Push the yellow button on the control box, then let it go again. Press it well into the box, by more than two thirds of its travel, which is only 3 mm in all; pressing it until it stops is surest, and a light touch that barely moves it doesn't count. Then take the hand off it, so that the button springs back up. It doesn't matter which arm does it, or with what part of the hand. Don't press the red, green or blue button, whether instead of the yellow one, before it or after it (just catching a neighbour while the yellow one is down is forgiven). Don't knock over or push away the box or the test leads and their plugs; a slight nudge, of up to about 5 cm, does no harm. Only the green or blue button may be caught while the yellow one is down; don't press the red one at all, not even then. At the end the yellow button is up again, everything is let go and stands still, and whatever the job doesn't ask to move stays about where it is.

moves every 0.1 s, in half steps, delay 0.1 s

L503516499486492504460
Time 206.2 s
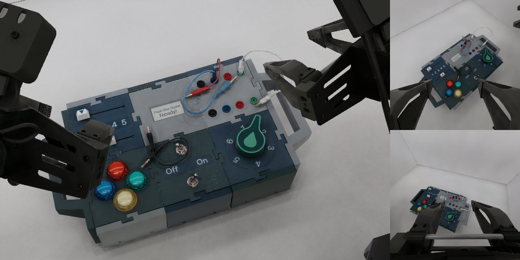C562 R531617338444555562578509562070 L471608314532573560408508539070

L503532497473484506460
L509540499468482509460
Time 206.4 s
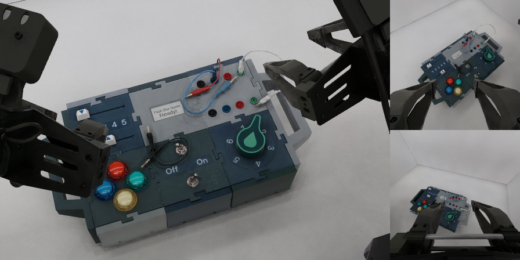C562 R531617338444555562578509562070 L471611314529577557407510534046

L508544500467480511463
L508546500467480511476
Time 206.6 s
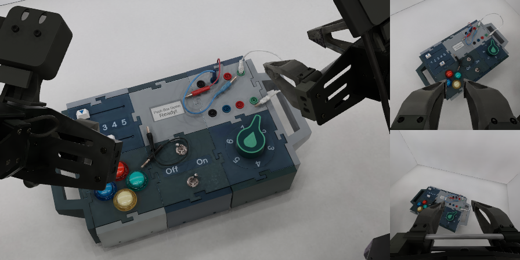C562 R531617338444555562578509562070 L472615314523584550404511527015

L510548501465480510494
L510548503466480508500
